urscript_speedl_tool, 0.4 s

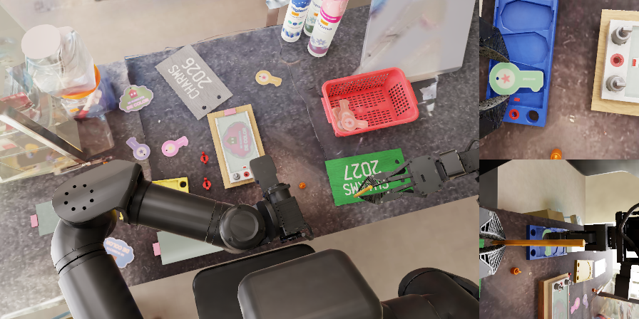R 284 828 138, -85 49 -21, -24 0 97, 6. L 85 903 74, 1 100 0, 94 -1 35, 44. Camera 931, 0 97 26, 100 0 0

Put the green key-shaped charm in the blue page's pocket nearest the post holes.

speedl(in_tool([0.000, 0.000, 0.000, 0.00, 0.00, 0.00]), a=5) # right
rq_move(255) # right
speedl(in_tool([-0.002, -0.001, 0.021, 0.00, -0.01, -0.01]), a=5) # left
rq_move(153) # left
